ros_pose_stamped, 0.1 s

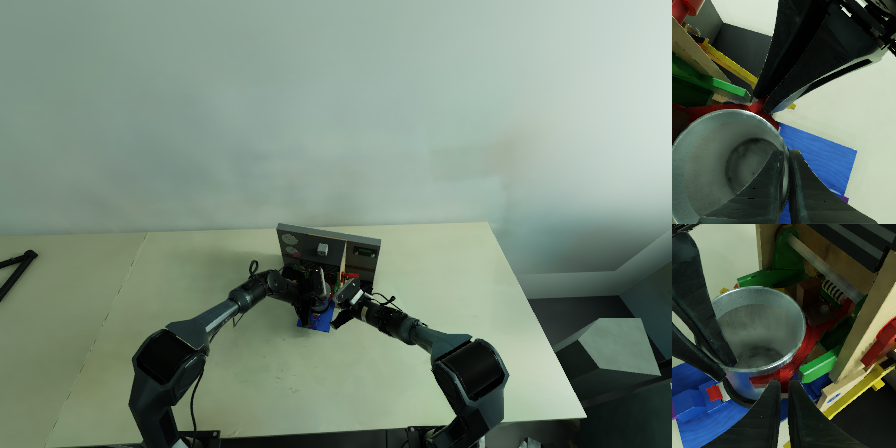R 362 -67 118, 59 59 -56, 72 -70 2, 5. L 349 -13 124, 16 -56 -81, -99 -12 -11, 5. Camera -54 -41 936, 66 -3 -75, -3 -100 1
right_pose: {position: {x: 0.3620, y: -0.0668, z: 0.1185}, orientation: {x: -0.810, y: -0.350, z: -0.437, w: 0.174}}
right_gripper: {position: 0.0048}
left_pose: {position: {x: 0.3491, y: -0.0129, z: 0.1243}, orientation: {x: 0.702, y: -0.643, z: 0.260, w: 0.161}}
left_gripper: {position: 0.0046}

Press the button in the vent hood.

right_pose: {position: {x: 0.3613, y: -0.0655, z: 0.1185}, orientation: {x: -0.810, y: -0.350, z: -0.436, w: 0.176}}
right_gripper: {position: 0.0162}
left_pose: {position: {x: 0.3476, y: -0.0133, z: 0.1224}, orientation: {x: 0.702, y: -0.644, z: 0.257, w: 0.160}}
left_gripper: {position: 0.0000}
